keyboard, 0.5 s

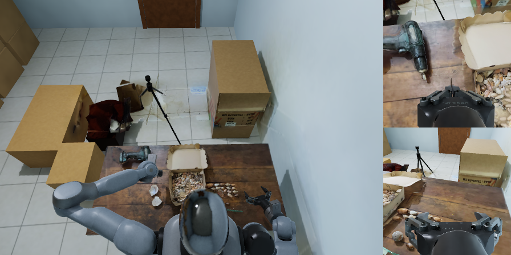R 359 1225 401, -23 57 79, 96 0 28, 103. L -205 1285 513, 3 95 31, 99 0 -11, 4. Camera 1393, 0 83 56, 100 -1 0

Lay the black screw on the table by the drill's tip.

L> a14 f47 w6 x4
